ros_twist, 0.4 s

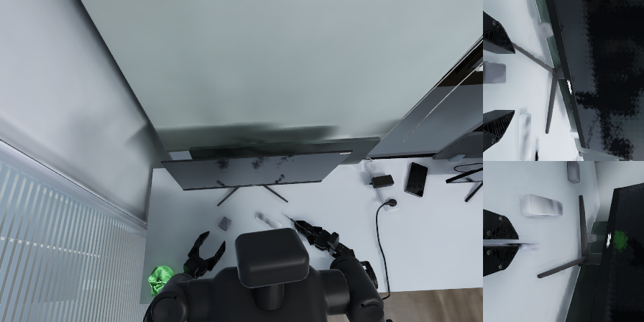R 268 -210 19, 63 71 -31, 75 -66 0, 9. L 207 156 126, 80 -53 -27, -55 -83 0, 72. Camera 33 53 1251, 42 -1 -91, -5 -100 -1

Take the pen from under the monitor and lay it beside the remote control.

right_twist: {linear: {x: 0.000, y: 0.001, z: -0.001}, angular: {x: -0.01, y: 0.00, z: 0.00}}
right_gripper: {position: 0.038}
left_twist: {linear: {x: 0.000, y: 0.000, z: 0.000}, angular: {x: 0.00, y: 0.00, z: 0.00}}
left_gripper: {position: 0.073}
